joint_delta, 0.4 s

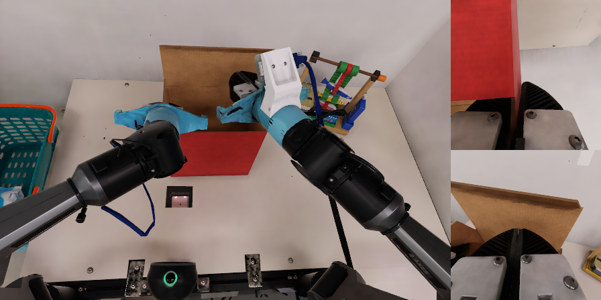R joints 37 69 -64 -39 27 43, 362 -90 324, 87 32 -36, 34 -94 -1, 0. L joints -55 93 -80 49 62 112, 362 61 229, 77 7 -64, -1 100 10, 4. Camera 2 -1 711, 47 -12 -88, -5 -99 10

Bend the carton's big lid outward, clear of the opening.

R423604424615439398500 L500504497497506497496
